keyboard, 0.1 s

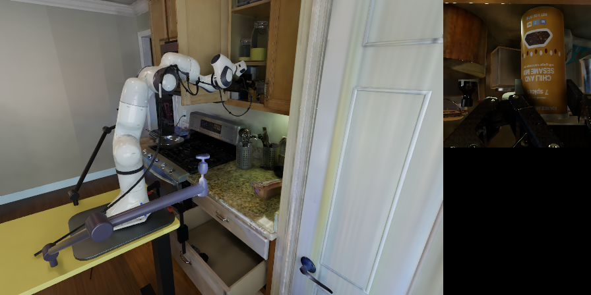R 196 128 1483, 67 50 55, -63 0 77, 48. Camera 725, 0 34 94, 100 0 0

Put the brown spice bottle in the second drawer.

> a2 r7 s2 x41
